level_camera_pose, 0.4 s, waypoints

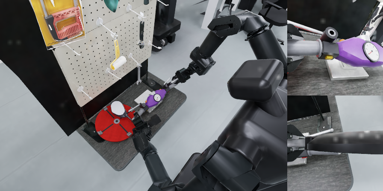R 219 873 812, -37 87 33, 53 49 -70, 14. L -34 974 597, -16 43 89, 50 81 -30, 29. Camera 1069, 0 79 62, 100 0 0
R555718453463587533553549430014 L491744399484543589550581470029

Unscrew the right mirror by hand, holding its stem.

R551716455463587533586546476045 L492744399483543589550582470000
